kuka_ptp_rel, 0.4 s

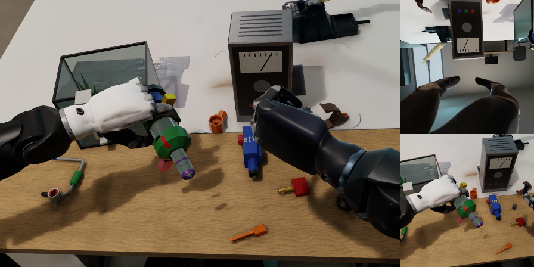R joints -52 -69 61 -36 -97 2 4, 430 -155 260, 91 21 -36, -20 98 6, 23, tips -19 77 180, -21 127 189, -26 87 129, -44 91 126, -64 96 121. L joints -50 44 -55 -11 32 1 -5, 448 46 162, 17 -50 -85, 43 -74 52, 49, tips 10 88 159, 9 164 163, 19 114 109, 37 109 105, 54 114 103. Camera 12 -189 710, 60 23 -76, 19 -97 -14

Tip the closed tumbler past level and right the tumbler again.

R: GRIP(27.4)
L: PTP_REL {A1 -3.74, A2 0.96, A3 -4.42, A4 -3.40, A5 12.51, A6 0.34, A7 -3.10}
L: GRIP(0.0)
